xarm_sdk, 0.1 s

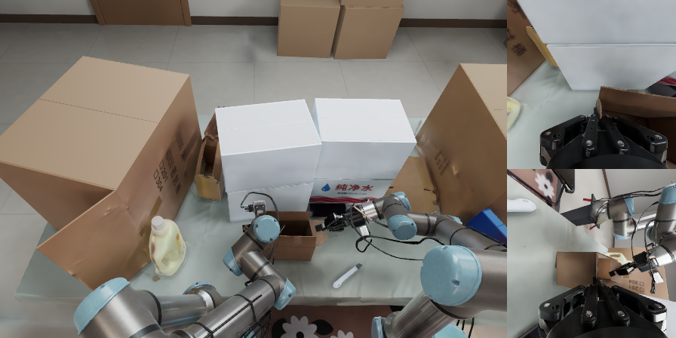R 392 13 158, -12 89 -44, -6 43 90, 2. L 399 242 152, 47 6 -88, 14 -99 0, 3. Camera -155 259 1239, 61 0 -80, 1 -100 0
right.set_servo_cartesian([392.2, 13.4, 157.6, 116.0, 0.2, -171.9])
right.set_gripper_position(24)
left.set_servo_cartesian([399.1, 242.0, 151.8, 179.9, -28.1, 8.0])
left.set_gripper_position(25)

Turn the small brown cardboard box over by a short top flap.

right.set_servo_cartesian([392.1, 13.7, 157.8, 116.0, 0.2, -171.9])
right.set_gripper_position(0)
left.set_servo_cartesian([399.3, 242.0, 151.7, 179.8, -28.2, 8.0])
left.set_gripper_position(0)
